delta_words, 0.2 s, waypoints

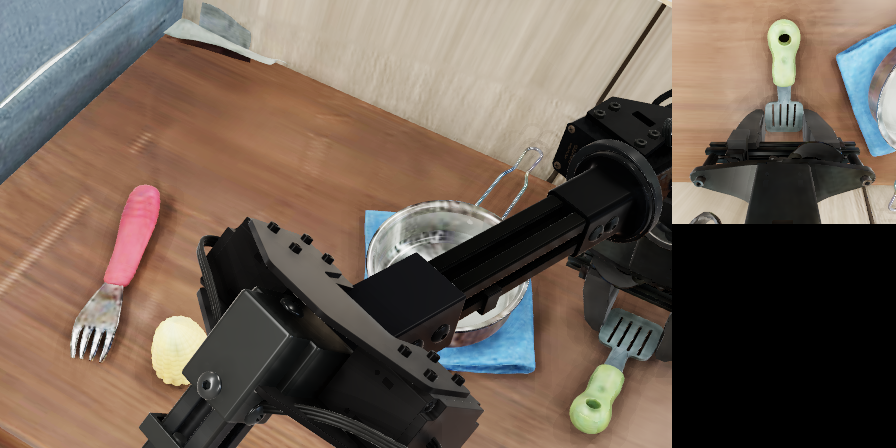R 182 562 372, 0 100 0, -86 0 51, 33. Camera 579, 0 78 62, 100 0 0

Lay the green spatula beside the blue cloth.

R right 0 tipaway 0 close 33
